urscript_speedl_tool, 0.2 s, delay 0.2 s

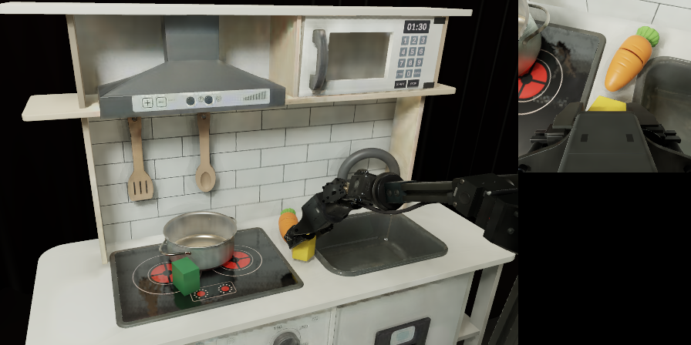R 81 374 630, -38 76 52, 82 1 58, 38. Camera 418, 1 38 92, 100 -2 0

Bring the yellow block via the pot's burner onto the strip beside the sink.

speedl(in_tool([0.002, 0.003, 0.000, 0.00, 0.04, -0.02]), a=5)
rq_move(0)
